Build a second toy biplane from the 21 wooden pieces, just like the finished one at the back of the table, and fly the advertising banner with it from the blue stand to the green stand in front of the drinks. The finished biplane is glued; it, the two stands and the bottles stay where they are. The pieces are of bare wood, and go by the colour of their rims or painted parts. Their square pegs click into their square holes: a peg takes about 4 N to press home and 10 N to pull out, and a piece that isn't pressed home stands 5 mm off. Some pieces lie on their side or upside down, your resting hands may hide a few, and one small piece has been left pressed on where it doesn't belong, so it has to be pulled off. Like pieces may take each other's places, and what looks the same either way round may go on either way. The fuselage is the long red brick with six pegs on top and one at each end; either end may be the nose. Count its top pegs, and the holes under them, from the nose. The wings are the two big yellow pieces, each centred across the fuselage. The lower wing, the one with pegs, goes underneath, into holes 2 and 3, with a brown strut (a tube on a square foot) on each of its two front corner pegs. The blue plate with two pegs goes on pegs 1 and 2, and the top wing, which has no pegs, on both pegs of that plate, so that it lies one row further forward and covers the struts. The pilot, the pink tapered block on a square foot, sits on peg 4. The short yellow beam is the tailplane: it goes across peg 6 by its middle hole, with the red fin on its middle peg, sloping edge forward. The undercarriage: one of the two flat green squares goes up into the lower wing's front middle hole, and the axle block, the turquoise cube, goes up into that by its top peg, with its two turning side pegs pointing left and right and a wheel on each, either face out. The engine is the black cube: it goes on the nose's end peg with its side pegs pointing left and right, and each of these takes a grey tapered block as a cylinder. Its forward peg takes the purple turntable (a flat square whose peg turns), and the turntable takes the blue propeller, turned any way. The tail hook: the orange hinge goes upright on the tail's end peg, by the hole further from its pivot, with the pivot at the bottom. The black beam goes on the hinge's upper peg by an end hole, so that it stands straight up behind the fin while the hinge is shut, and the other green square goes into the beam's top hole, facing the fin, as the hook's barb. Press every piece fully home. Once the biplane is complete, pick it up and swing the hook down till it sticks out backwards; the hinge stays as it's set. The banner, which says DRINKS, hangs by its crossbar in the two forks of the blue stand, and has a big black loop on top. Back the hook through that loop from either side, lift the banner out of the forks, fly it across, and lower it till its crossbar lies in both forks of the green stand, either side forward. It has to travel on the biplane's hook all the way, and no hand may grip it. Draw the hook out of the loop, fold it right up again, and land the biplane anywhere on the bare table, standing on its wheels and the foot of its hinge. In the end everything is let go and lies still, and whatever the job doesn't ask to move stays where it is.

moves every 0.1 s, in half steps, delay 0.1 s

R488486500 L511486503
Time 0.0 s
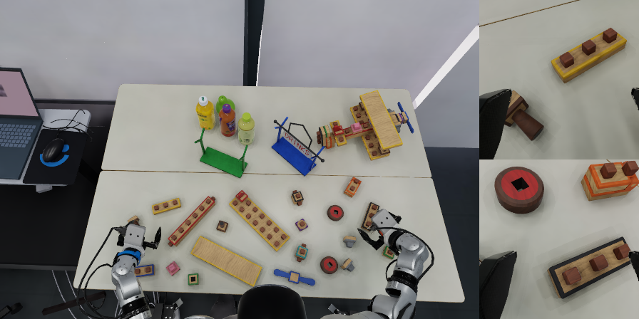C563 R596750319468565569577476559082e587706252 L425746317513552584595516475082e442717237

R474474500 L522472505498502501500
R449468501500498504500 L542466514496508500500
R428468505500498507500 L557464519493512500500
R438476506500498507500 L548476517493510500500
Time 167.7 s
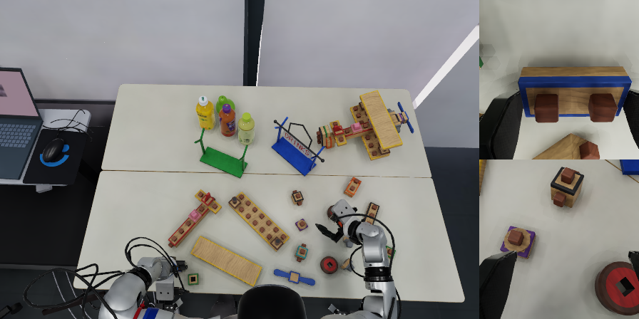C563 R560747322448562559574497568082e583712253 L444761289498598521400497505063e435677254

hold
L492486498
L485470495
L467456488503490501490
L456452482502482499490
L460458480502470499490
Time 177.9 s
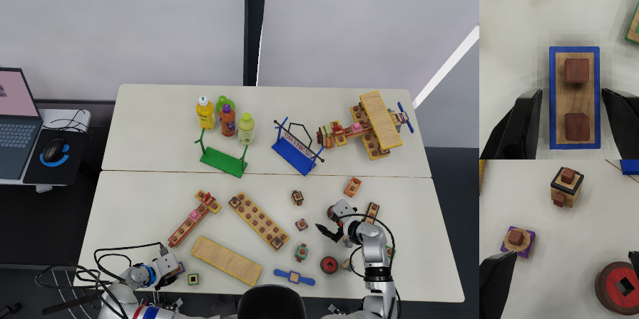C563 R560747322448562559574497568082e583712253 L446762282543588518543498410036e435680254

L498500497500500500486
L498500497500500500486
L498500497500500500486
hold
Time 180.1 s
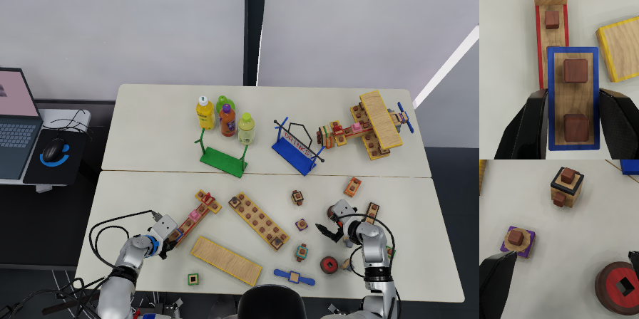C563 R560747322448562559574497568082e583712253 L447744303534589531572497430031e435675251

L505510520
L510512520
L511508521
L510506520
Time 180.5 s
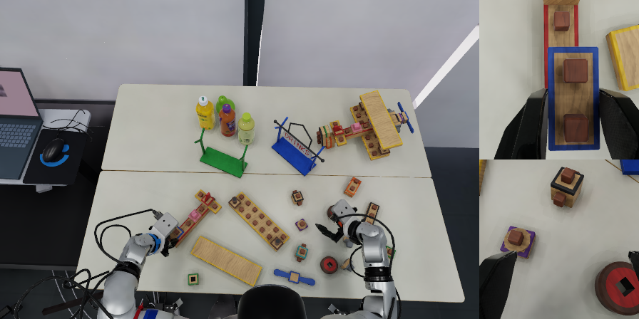C563 R560747322448562559574497568082e583712253 L447747305533589531574496433031e436675254

L509506518504500500490
L509506518
L509502515
L508498514
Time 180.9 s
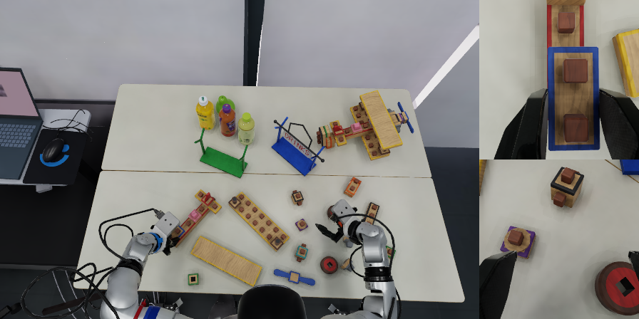C563 R560747322448562559574497568082e583712253 L447750307532589532574497433031e436676257

L507494512
L509494511
L509494511
L509494511
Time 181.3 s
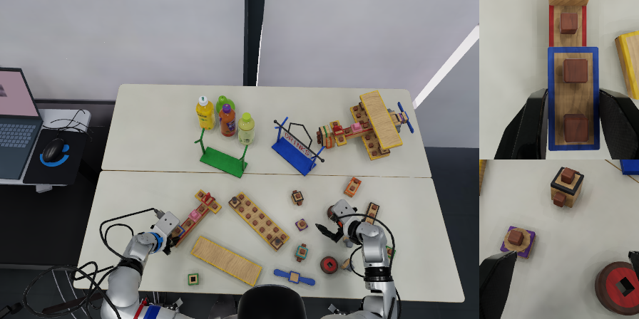C563 R560747322448562559574497568082e583712253 L447750307532589532575497433031e437677257

L506494510
L504494507
L505496504
L504496502
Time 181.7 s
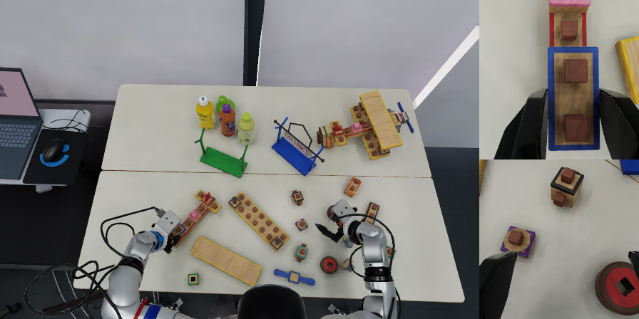C563 R560747322448562559574497568082e583712253 L448750308533589533574498433031e437677258

hold
hold
hold
hold
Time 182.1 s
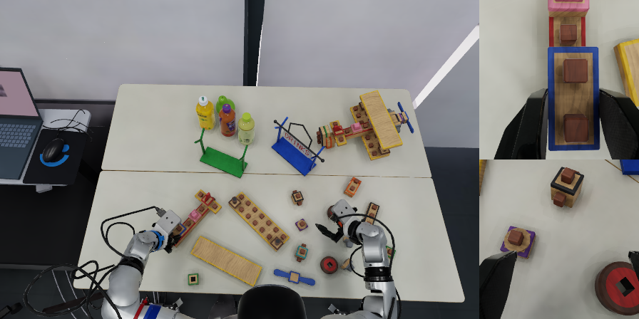C563 R560747322448562559574497568082e583712253 L448749308533588533574498433031e437677258

L500504500
L501508502
L499510503
L499508503
L496508500
L497508499
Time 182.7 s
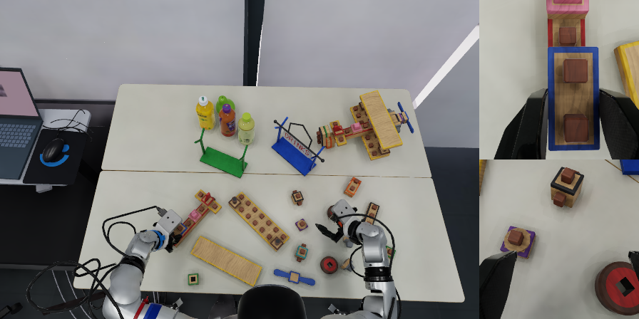C563 R560747322448562559574497568082e583712253 L449750309534588533574497432031e437677258

L496506498
L496506498
L496504498
L496504498
L496504498
L497504499
hold
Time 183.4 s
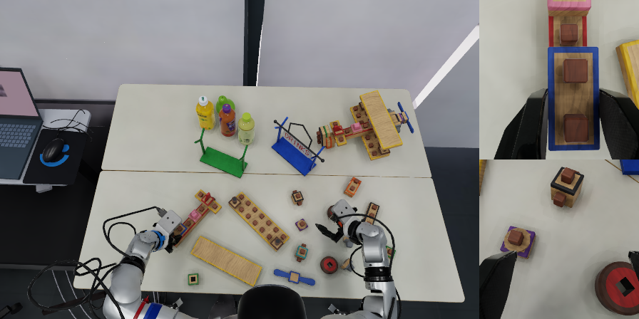C563 R560747322448562559574497568082e583712253 L449751309533588533574498433031e437677259

hold
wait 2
L501500497
hold
L501502497
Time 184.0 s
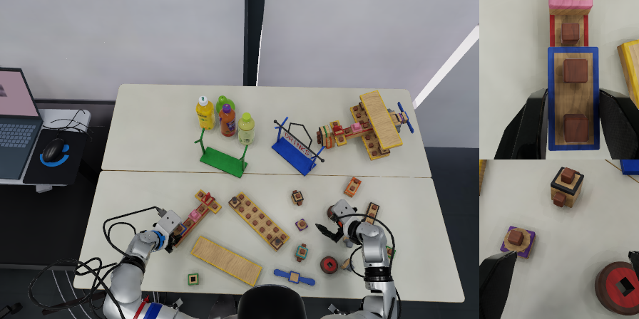C563 R560747322448562559574497568082e583712253 L449751309533588533574498433031e437678259

hold
hold
L498502501
hold
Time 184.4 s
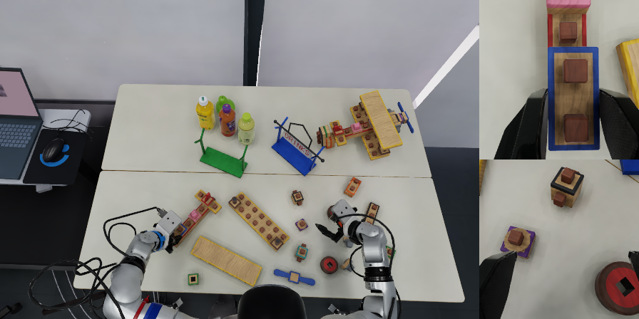C563 R560747322448562559574497568082e583712253 L449751308533588533574497433031e437678259

L498504501
L503504501
L503504501
L501504502
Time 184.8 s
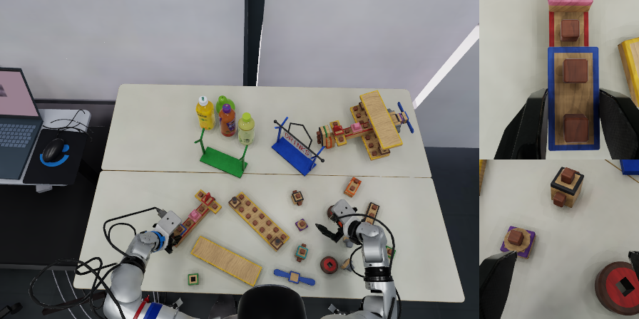C563 R560747322448562559574497568082e583712253 L448752308533588533574498433031e437678259

L500504500
hold
hold
hold
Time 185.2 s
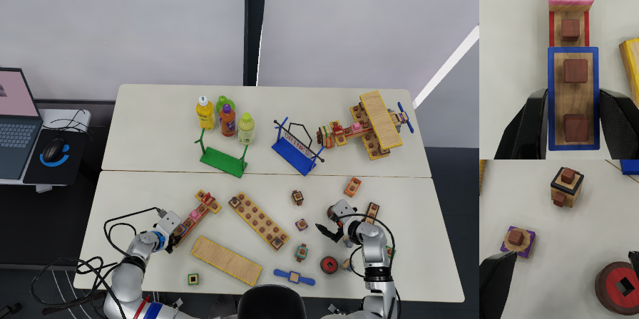C563 R560747322448562559574497568082e583712253 L448752309533588533574498433031e437678259

hold
L500508496
L500516493497500502490
L499514494
L497514492
L497516488494500501490
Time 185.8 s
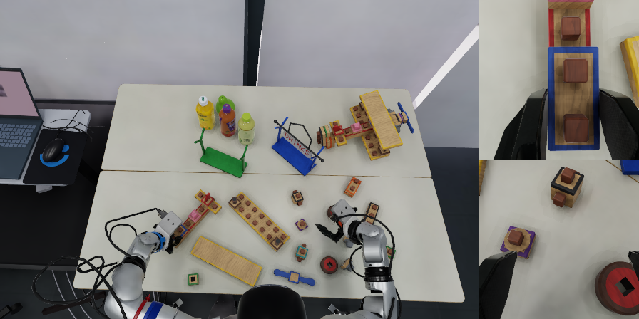C563 R560747322448562559574497568082e583712253 L448753308533588533574498433031e438678260

L497516488494500501490
L497520483492500503490
L496522482490500504490
L496522482490500504490
